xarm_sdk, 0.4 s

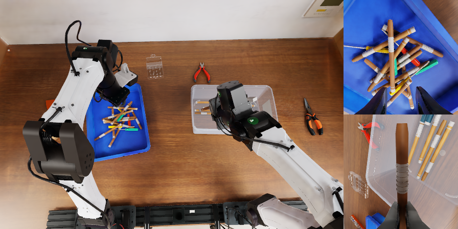R 344 -133 156, 59 11 -80, -76 -25 -60, 7. L 382 205 128, -4 -5 -100, -59 -81 6, 28. Camera 67 30 794, 37 -2 -93, -3 -100 1
right.set_servo_cartesian([344.3, -132.7, 155.6, -143.4, -3.8, -74.7])
right.set_gripper_position(65)
left.set_servo_cartesian([382.1, 204.9, 127.9, 176.5, 0.3, -36.0])
left.set_gripper_position(256)

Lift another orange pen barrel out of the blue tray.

right.set_servo_cartesian([360.8, -187.2, 145.5, -152.7, 0.5, -84.0])
right.set_gripper_position(0)
left.set_servo_cartesian([385.5, 211.4, 125.1, 177.1, 0.5, -35.4])
left.set_gripper_position(258)
